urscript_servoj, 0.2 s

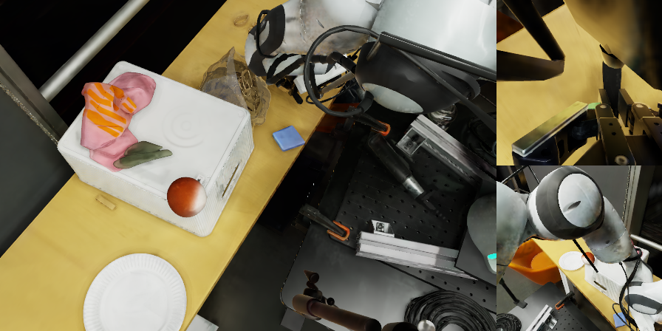R joints 15 58 -30 -111 63 153 -31, 526 -197 43, 2 -2 -100, 51 86 -1, 15. Camera 333 414 945, 19 -36 -91, -88 -47 0
servoj([0.2671, 1.0132, -0.5301, -1.9316, 1.1025, 2.6663, -0.5398])
rq_move(211)

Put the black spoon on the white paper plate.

servoj([0.4228, 0.8011, -0.6670, -2.1308, 1.0012, 2.5972, -0.4518])
rq_move(255)
